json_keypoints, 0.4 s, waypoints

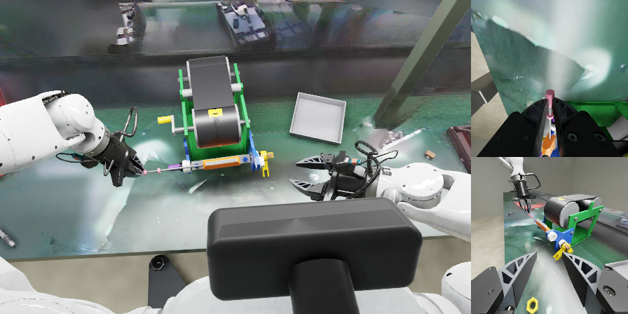R 360 -127 170, 42 81 -41, 89 -46 0, 46. L 421 272 113, 2 -35 -94, 99 10 -1, 12. Camera 11 48 872, 50 -3 -87, -5 -100 0
{"right": {"points": [309.1, -224.4, 219.3, 330.3, -111.9, 170.5, 388.7, -142.3, 170.2]}, "left": {"points": [418.1, 314.3, 225.0, 436.6, 274.1, 112.3, 404.6, 270.9, 112.8]}}

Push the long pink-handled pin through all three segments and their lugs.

{"right": {"points": [309.2, -224.7, 219.2, 330.1, -112.0, 170.6, 389.1, -142.7, 170.4]}, "left": {"points": [419.0, 306.8, 226.0, 431.0, 266.5, 113.2, 411.1, 264.5, 113.5]}}
